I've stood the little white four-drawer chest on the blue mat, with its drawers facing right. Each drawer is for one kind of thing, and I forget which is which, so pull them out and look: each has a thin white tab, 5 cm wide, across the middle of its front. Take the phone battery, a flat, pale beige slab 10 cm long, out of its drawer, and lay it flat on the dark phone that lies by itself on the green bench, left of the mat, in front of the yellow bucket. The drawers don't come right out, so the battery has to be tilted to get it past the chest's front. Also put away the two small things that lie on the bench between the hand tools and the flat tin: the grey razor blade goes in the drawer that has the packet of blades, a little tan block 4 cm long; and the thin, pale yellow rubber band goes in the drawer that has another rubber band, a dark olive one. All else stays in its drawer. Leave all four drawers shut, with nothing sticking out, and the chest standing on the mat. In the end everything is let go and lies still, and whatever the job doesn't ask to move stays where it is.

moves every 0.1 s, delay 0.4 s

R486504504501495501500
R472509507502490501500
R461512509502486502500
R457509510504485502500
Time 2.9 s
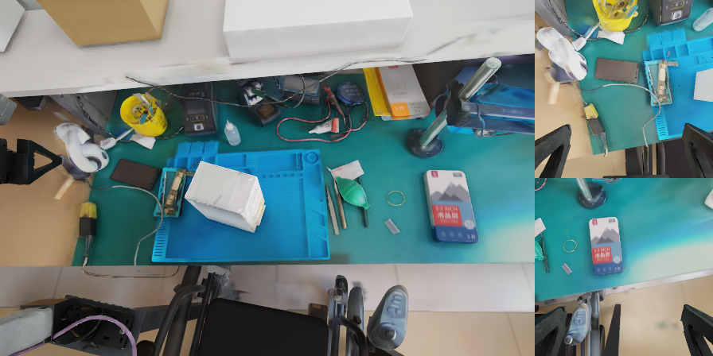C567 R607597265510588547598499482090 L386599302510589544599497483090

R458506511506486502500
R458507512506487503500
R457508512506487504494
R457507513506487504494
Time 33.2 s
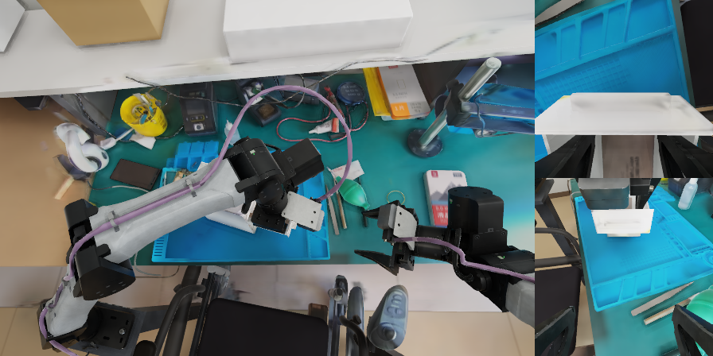C567 R535643276416548526531502595076 L495650288511599497470500405050

L499502499
L499502499
L499502499
L499502499
L499502499499500501482
L499502500499500501482
L500502500499500501490
L500502500499500501491
L500502500499500501491
L500502500499500500491
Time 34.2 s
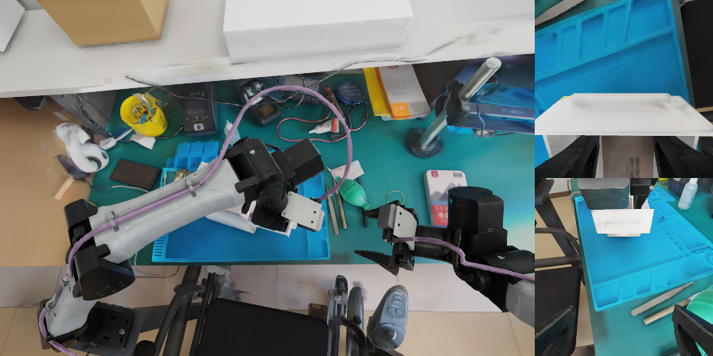C567 R535643276416548526531502595076 L495650288511599497470501405042

L500494500
L500487500
L500487499
L500488499
L500485499499500495490
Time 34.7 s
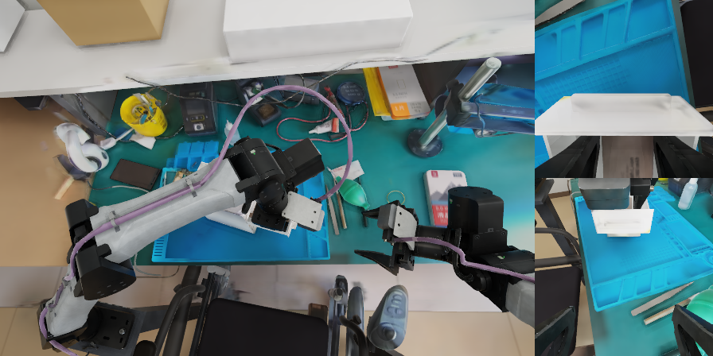C567 R535643276416548526531502595076 L495650288511599497470500405042

L500481500498500490490
L500478499497500486490
L500475498496500483490
L505472499495500480490
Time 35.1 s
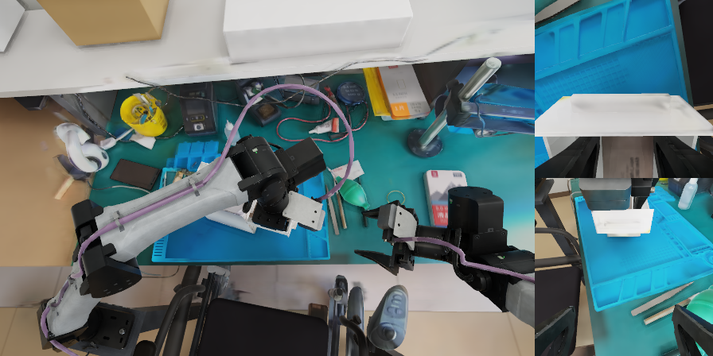C567 R535643276416548526531502595076 L495650288509599496470499405042

L509470499495501479490
L510469499495501478490
L510468499495502478490
L510471499497502481490
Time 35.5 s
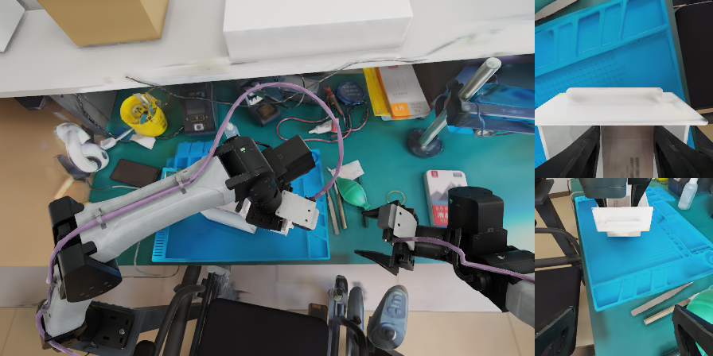C567 R535643276416548526531502595076 L493649287515599494471498404042

L510474500499502485490
L508477500500502489490
L508478500501502491490
L511477499501502491490
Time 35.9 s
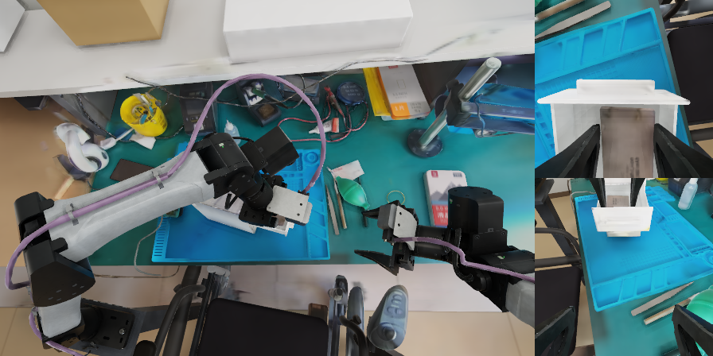C567 R535643276416548526531502595076 L493647287529595488472497404042

L515475497501502492490
L518474496502501493490
L520473497502501493490
L519475496502501495490
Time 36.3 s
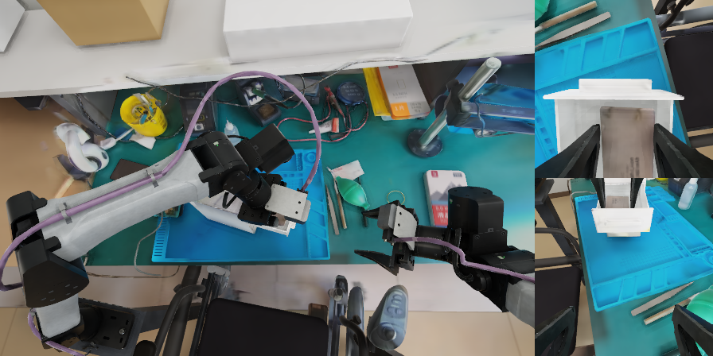C567 R535643276416548526531502595076 L493646287532594486472496404042

L517479494
L514475494
L512469495
L508457496501499498490
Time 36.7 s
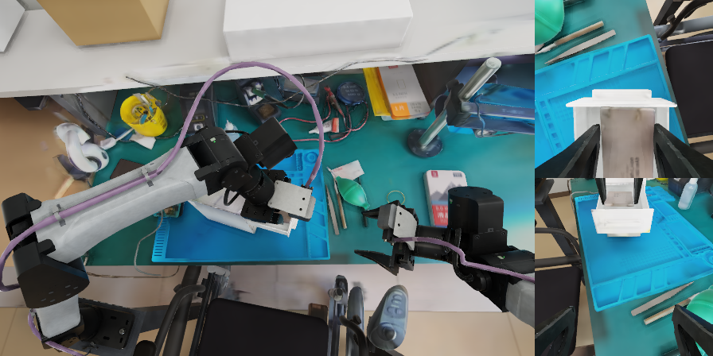C567 R535643276416548526531502595076 L497640287537592487471498404042

L503449495501499497490
L498442494502499495490
L496438494503499493490
L495458494502500495490
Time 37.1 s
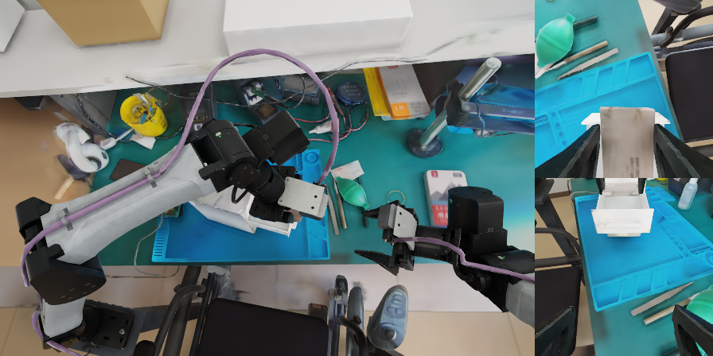C567 R535643276416548526531502595076 L503634286539591487470500405042

L494479493
L493499493498500503490
L496498495
L499493497
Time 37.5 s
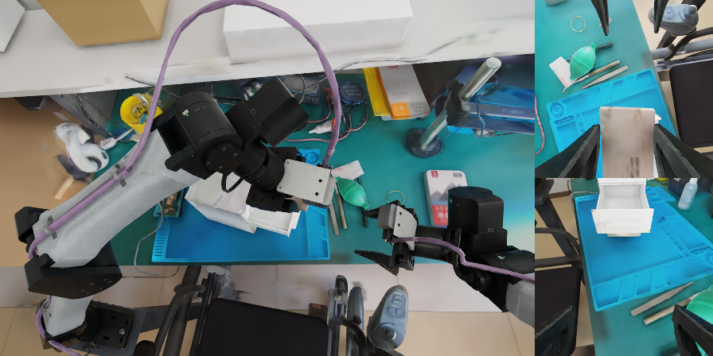C567 R535643276416548526531502595076 L505615287548588492471507405042

L501492499
L501494499
L502496499
L502497500
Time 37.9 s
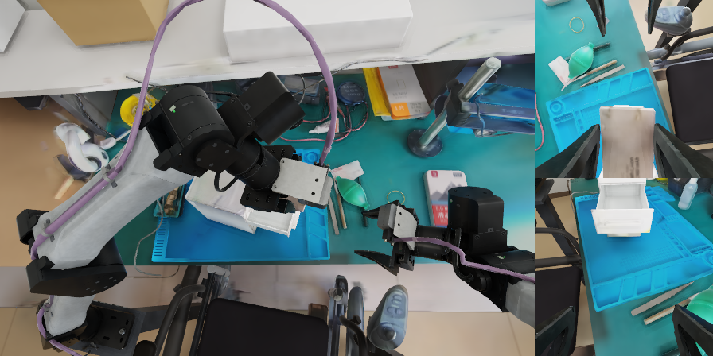C567 R535643276416548526531502595076 L503614286546588490470505405042

L501497500
L501498501
hold
L500502501
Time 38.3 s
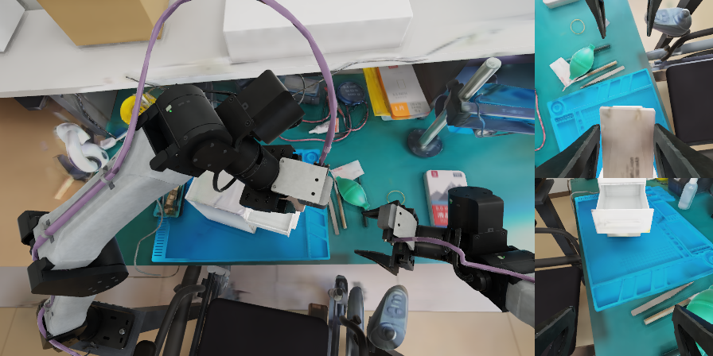C567 R535643276416548526531502595076 L503613285546588491470505405042

L500502501
hold
hold
hold
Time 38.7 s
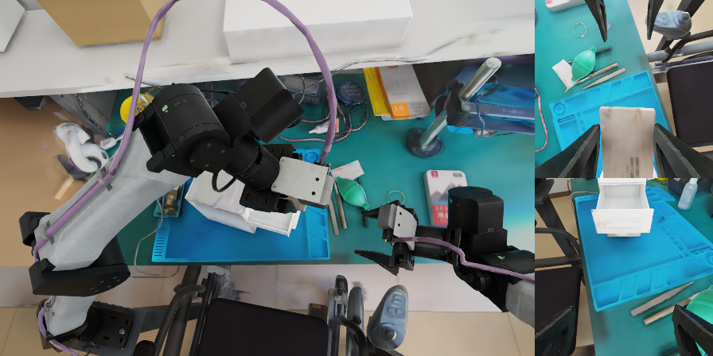C567 R535643276416548526531502595076 L503612285547588491471506405042

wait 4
L485501504
L470501508502499502490
L459494510503500501490
L475473516508500493490
L474469518510500491490
L469478514508501495490
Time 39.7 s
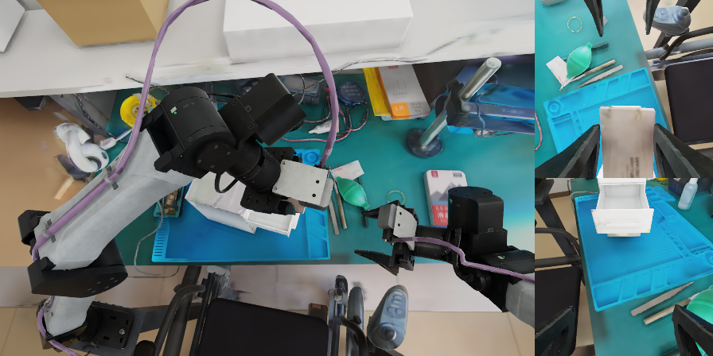C567 R535643276416548526531502595076 L501617284542590488470501404042

L459487512507502498490
L469486513507501497490
L467486513507501498490
L466485513507502498490
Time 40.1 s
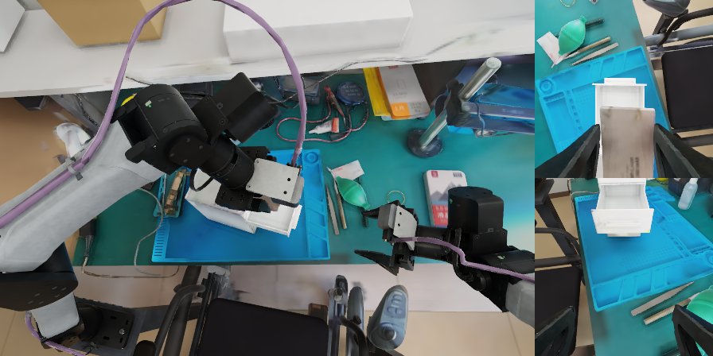C567 R535643276416548526531502595076 L490617286540591490472501404042

L458488514507502500490
L466488512506501499490
R488502504499500496500 L465489511507502500490
R476504508498500493500 L462490510506502501490
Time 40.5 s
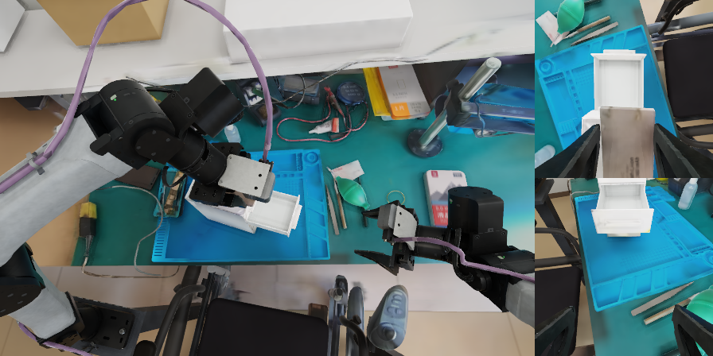C567 R535643276416548526531502595076 L479617289538592492472503404042

R467505513497501490500 L455492512506502502490
R477500516499503492500 L463491510506501501490
R480500518499504491500 L462491508506502502490
R478502518498505490500 L461493507505503502490
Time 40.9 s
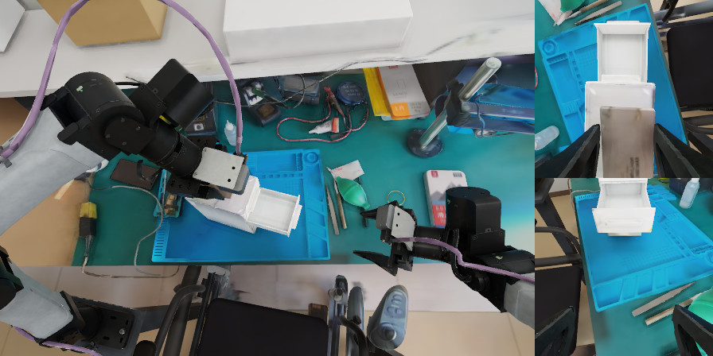C567 R533644275417550524530503595076 L469616293536593494473505404042

R471504520497504488500 L454494510505502503490
R478503514497503490500 L462494508504501503490
R482503513497504491500 L462496505505502503490
R482505513496505490500 L461500503505503503490
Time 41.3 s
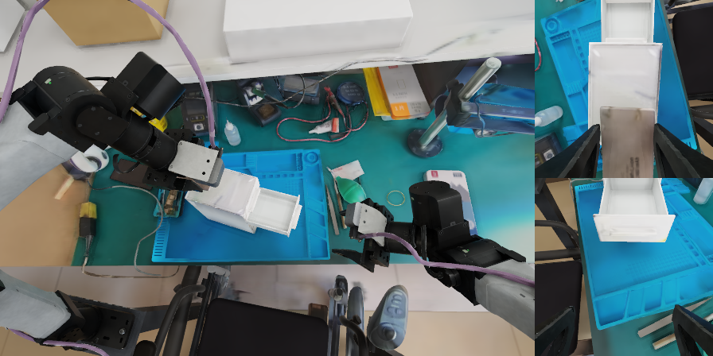C567 R523645278421557522528502596076 L458616298534594498473508404042

R476505515496504490500 L455503504505503504490
R476503511497503492500 L452506509506502504490
R482503509498503494500 L455510508506502503490
R488503508498504495500 L458514506506503503490
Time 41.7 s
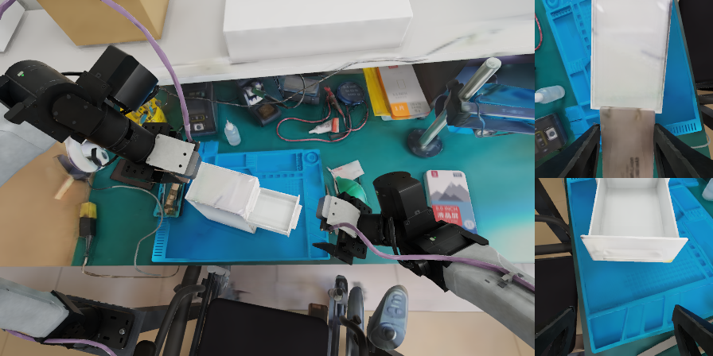C567 R514647281426565521528501596076 L447617302530595500474509404042

R492501508499503496500 L471508505506503502490
R490499507500503498500 L472508506507503502490
R489497507 L470510507507503501490
R485497508 L462515507507502502490
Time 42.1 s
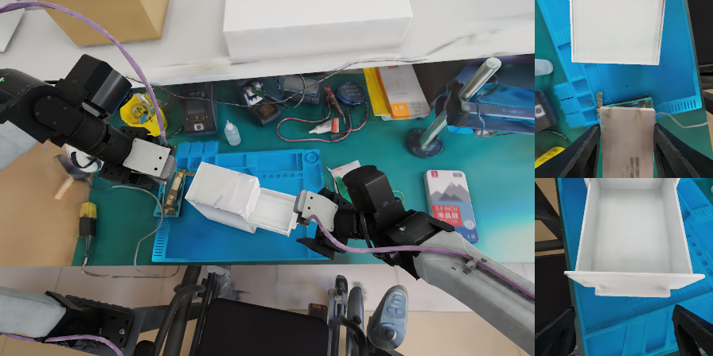C567 R506649283431570519529502596076 L433622304525597501474507404042

R487496509 L470509506506502502490
R484495511 L472509506507503502490
R480494513 L471511507508503502490
R475493514 L463517506507502503490
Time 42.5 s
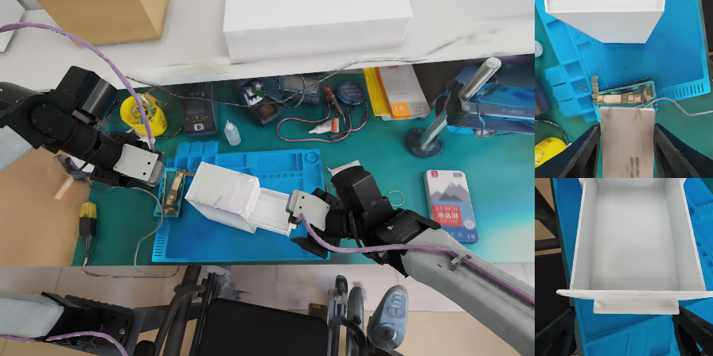C567 R503650283433572519530502595076 L423628306523597503474509404042

R481493512 L471510506506502503490
R480493512 L473511508507503502490
R477494513 L472514510507503502490
R473494514 L466520509505502503490
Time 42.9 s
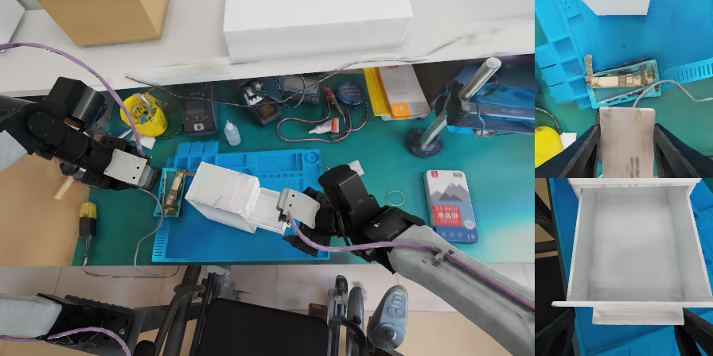C567 R498651285434573519530503595076 L414635307520598505474510404042

R473494514 L468523514505502503490
R475493513 L473527518505503502490
R479493512 L478529517503503502490
R483492512 L480532519502503501490
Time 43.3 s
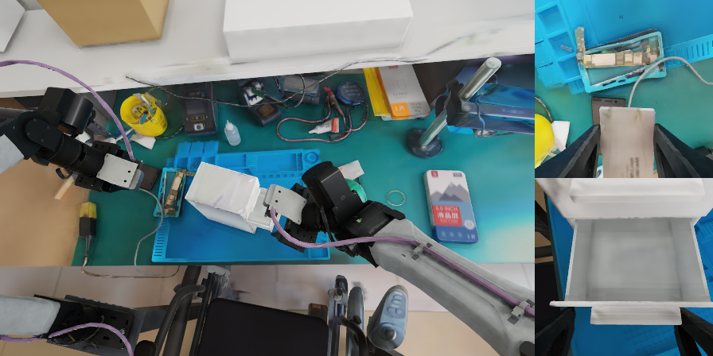C567 R492651287434572519530502595076 L405641309518598507474512404042

R485491511 L482531522502503501490
R487491511 L484529520502502501490
R491492508 L489518513502502500490
R495494507 L494505508503502500490
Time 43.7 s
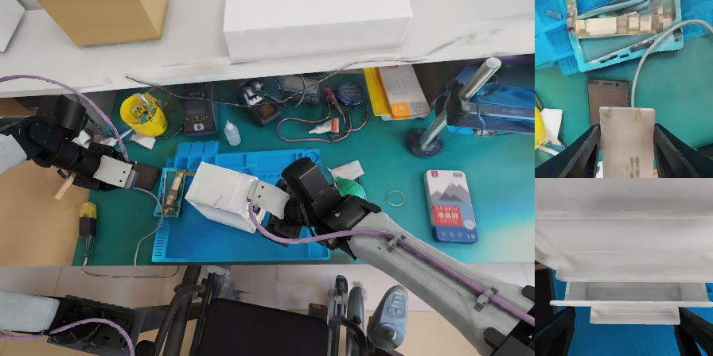C567 R484651290434572520530502595076 L397649314516598510474514404042

R497494506 L496497504503502500490
R497494506 L497497501
R497494506 L497497500
R497494506 L497497500
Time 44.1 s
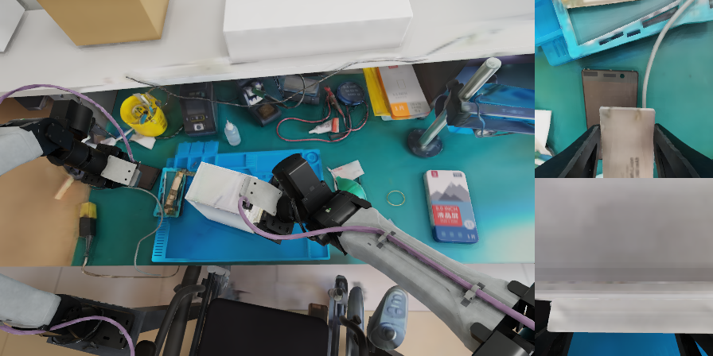C567 R481650291434572519531502595076 L393658319515598509473513405042

R508493505 L498497500
R520493503 L499497500
R524497501503500505500 L500497500
R526500499504500508500 L500497500
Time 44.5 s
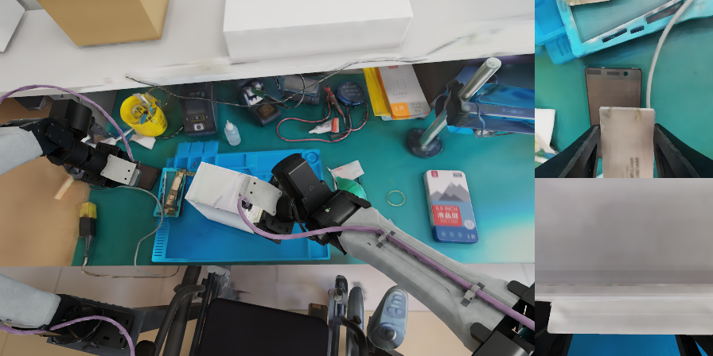C567 R481650291434573519531503595076 L392658320515598510472514405042

R516500499507499514500 L500497500
R504496499509497517500 L500497500
R497493500510496518500 L500497500
R494485502508497515500 L500498499
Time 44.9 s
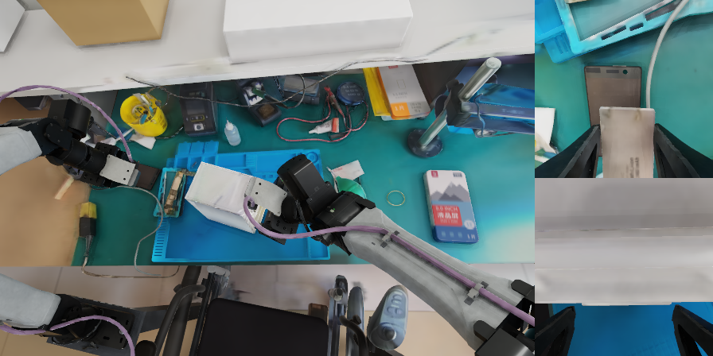C567 R485653291435573520533503594076 L392658320515598510471514405042

R495485503508498514500 L500498499
R497489502506498513500
R500496498505498512500
R501499498504498512500
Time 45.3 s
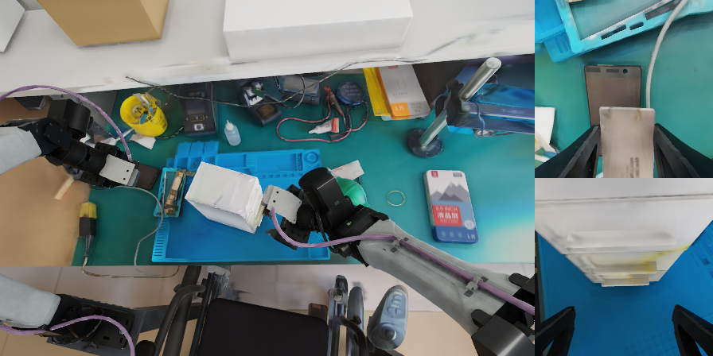C567 R489658290428566522532503595076 L392658320515598510471514405042

R501502498503499511500
R501504498502499510500
R502503497501499507500
R502500497501498505500
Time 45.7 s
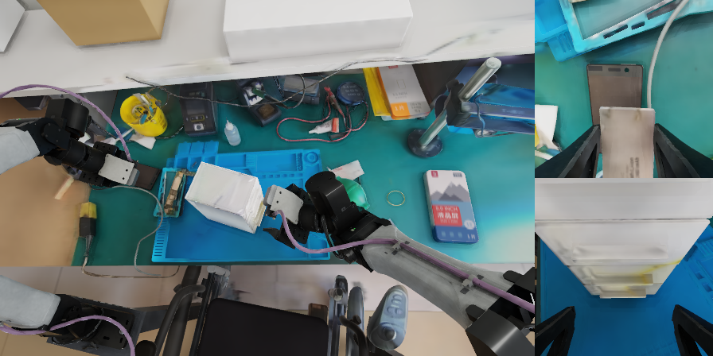C567 R488656291422557525532501595076 L392657320515598511471515405042

R503499498501498503500
R503500497
R504502497
R503503496
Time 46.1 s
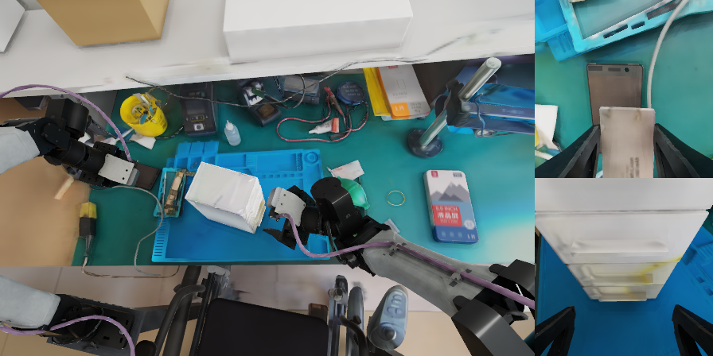C567 R487657291418551527532501595076 L392657320515598511471515405042

R502502497
R501501498
hold
hold
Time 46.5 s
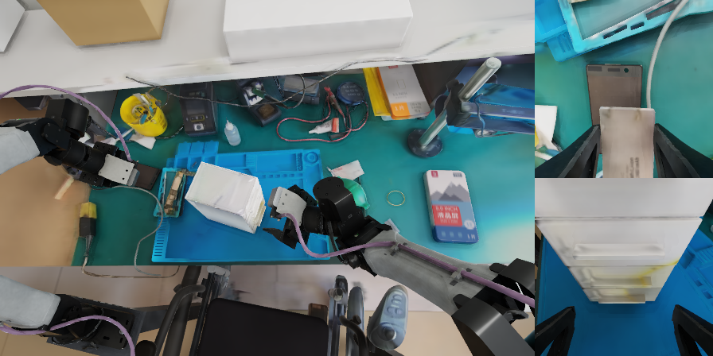C567 R488657291417549527531501595076 L392657320515598511471515405042

hold
hold
R493502500 L502509505
R485504500 L504518510
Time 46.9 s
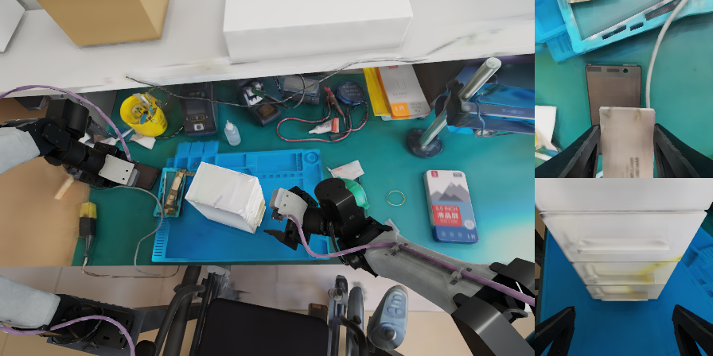C567 R488657290417549526530502595076 L392657320515598511471515405042

R481505502 L505525513
R478503505 L506530515
R479497508 L505527515
R483493511 L505522515
R488494511 L505515513
R492496508 L505510510
R494498505 L504509509
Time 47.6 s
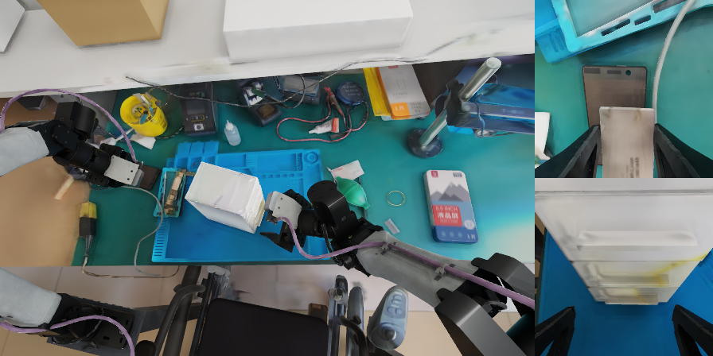C567 R485660289417550524529502596076 L392663322516598510471514405042

R495498504 L504511508
R495498504 L505514507
R495498504 L504516505
R495499503 L504515504
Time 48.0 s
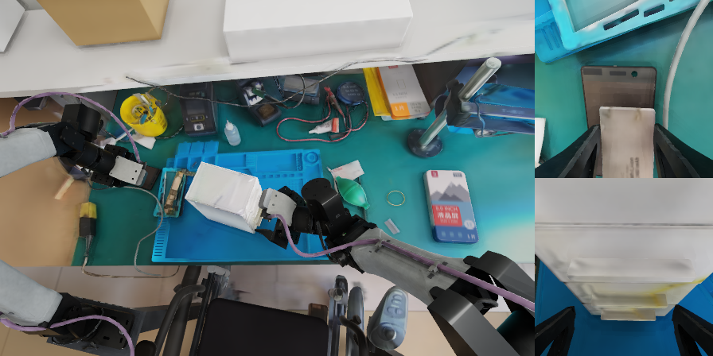C567 R482659291416549525529501596076 L392666323516598510471514405042

R497500502 L504513503
R500502501499500500469 L504511503500499500514
R501501500499500500469 L504510502500499500512
R501501500499500500484 L504510501499499500509
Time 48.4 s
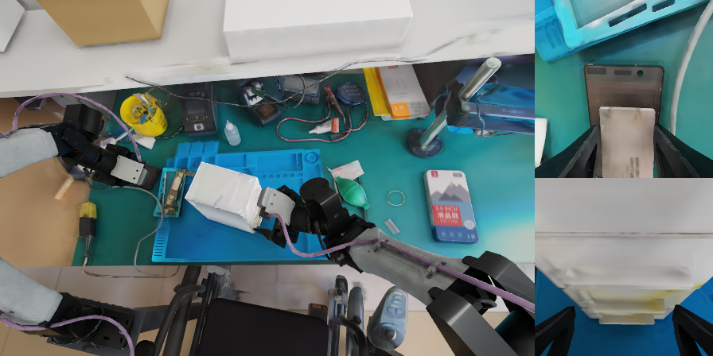C567 R481658292416548526530501595076 L392667324516598511471516405042

R500501498499499500491 L504509502
R500500498499499500491 L504508501
R500500498499499500491 L503505501
L501501502
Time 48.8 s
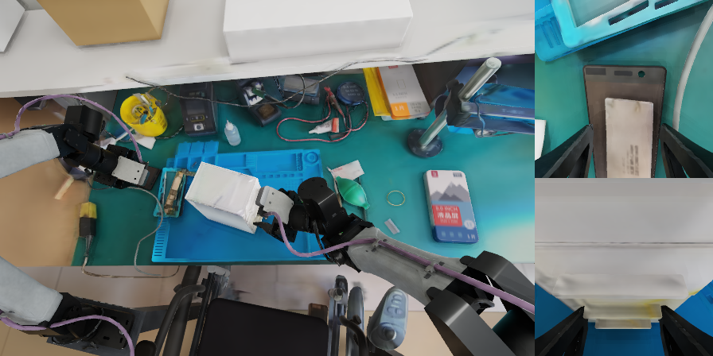C567 R481658292417549527531501595055 L392668325516598512472516405053

hold
hold
hold
R508501498 L499492499
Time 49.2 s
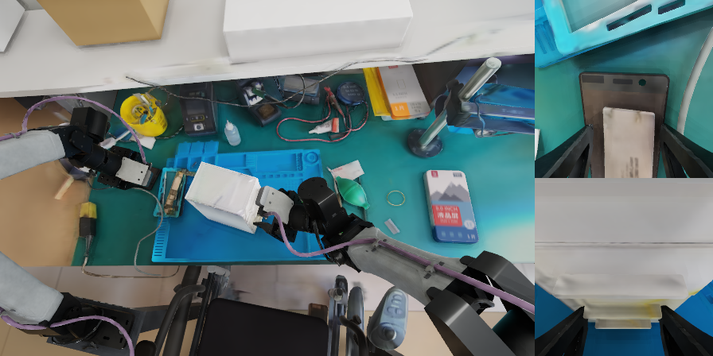C567 R481658292417549527531501595055 L393670325516598511472515405053

R516500498 L499484497
R529501492 L498472491
R541501488 L497460486
R547501485 L495449482
R546500486 L495446478
R537500488 L495457478
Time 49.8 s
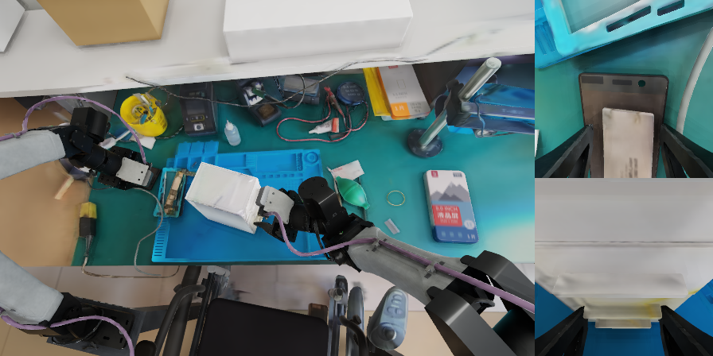C567 R482658292417548526530501595055 L393670324516598510472514405053

R530500490 L495460475499501500515
R525500491 L494462474498501500515
R522500491 L493460475499501500508
R517499492 L494467482
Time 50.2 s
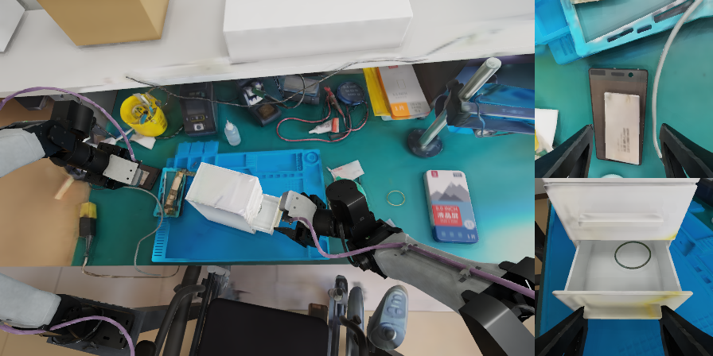C567 R494658289416548525529502596055 L393658320516598513472517405053

R512499494 L495471485500501500513
R508500495 L495475486500501500513
R507499496 L495475486500501500507
R507499496 L495474488
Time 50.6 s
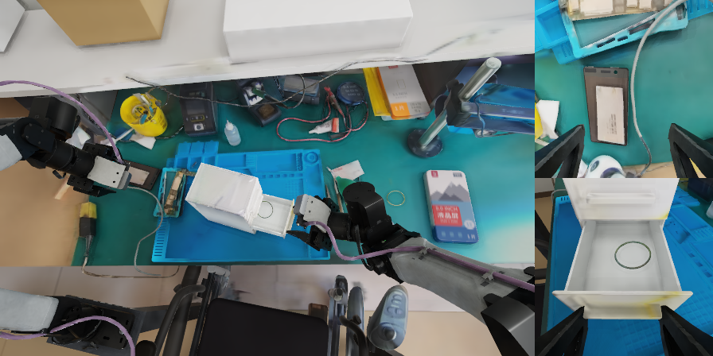C567 R500658287416548525529501596055 L392648314516598511472515405068

R507499496 L495476490
R505499496 L496479491
R502499497 L496480491
R501499499 L496480492
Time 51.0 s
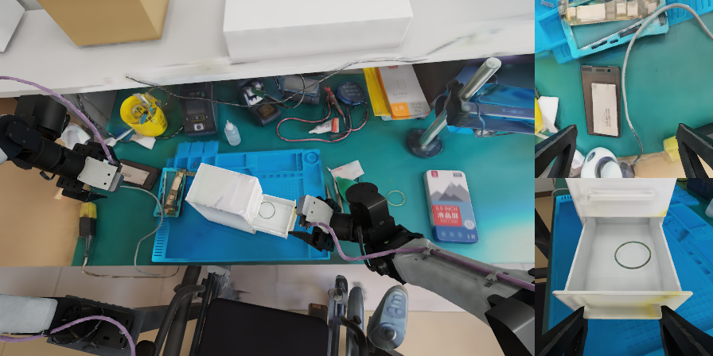C567 R501658287416548525529501596055 L392643311515598510472514405080

L496480492
L496482493
L497484494
L497486496
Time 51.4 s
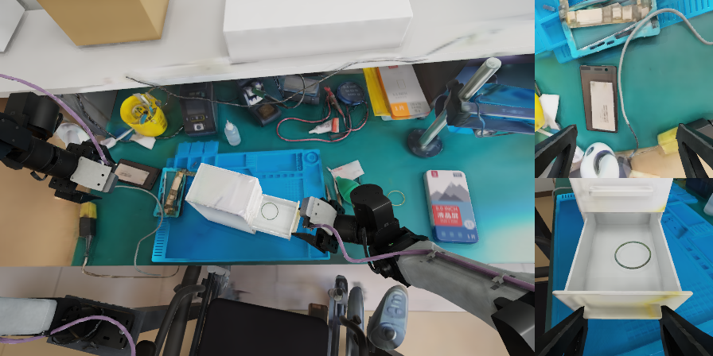C567 R503658286416548525529501596055 L391640309515598509472513405080

L497488497
L497488498503501500500
L497488498503501500500
L497488498503501500500
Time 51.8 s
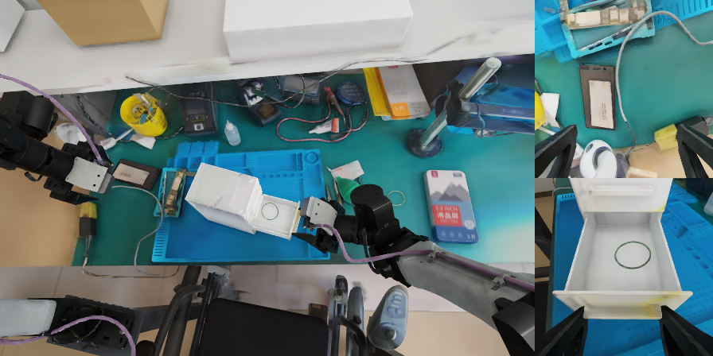C567 R503658286416549525529501596055 L391638308515598509472513405080

L497489498
L499494499
hold
hold
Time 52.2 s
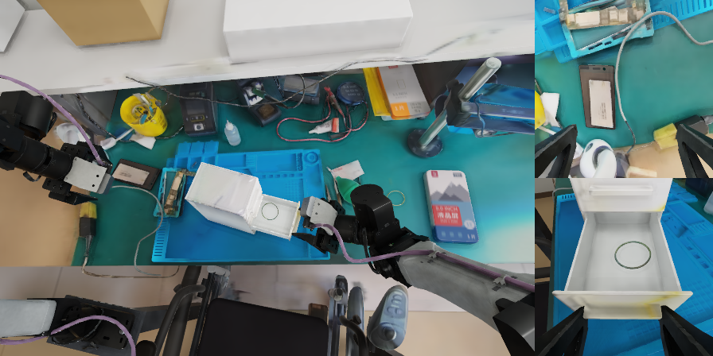C567 R503658286416549525530502595055 L391637307515598509472513405080

hold
hold
R499500500501500500522
R500500500501500500522
